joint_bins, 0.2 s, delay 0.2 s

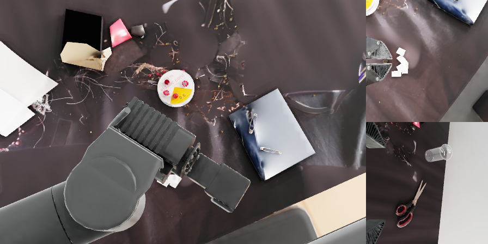R joints 26 -13 -31 -155 -4 72 43, 369 -318 216, 76 25 -59, 30 -95 -2, 108. L joints -44 36 -87 -121 -49 34 -89, 272 47 40, -1 0 -100, -64 77 0, 9. Camera 162 52 850, 20 -6 -98, -30 -95 0

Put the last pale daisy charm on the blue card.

128 128 128 128 128 128 128 255 128 128 128 128 128 128 128 14
